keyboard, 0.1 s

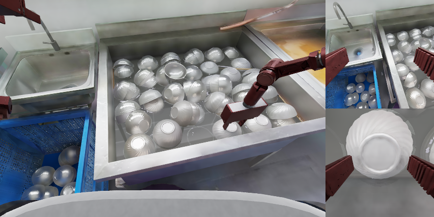R 339 639 382, 0 100 0, 97 0 23, 76. L -400 194 456, 0 68 74, 100 -1 0, 92. Base. Camera 582, 0 80 60, 100 -1 0

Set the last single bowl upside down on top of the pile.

R> d9 r15 w3
